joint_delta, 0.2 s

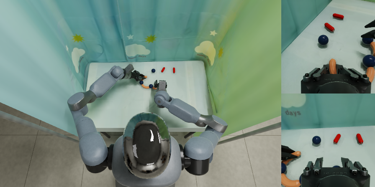R joints -24 56 -32 103 82 -18 67, 583 -120 59, 77 -5 -64, -7 -100 0, 47. L joints -3 -61 53 -60 -46 20 36, 639 1 15, 27 -66 -70, -92 -38 0, 19. Camera -33 7 1215, 40 2 -92, 1 -100 -2

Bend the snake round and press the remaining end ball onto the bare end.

R488518505514506516561501 L500500500500500500500481
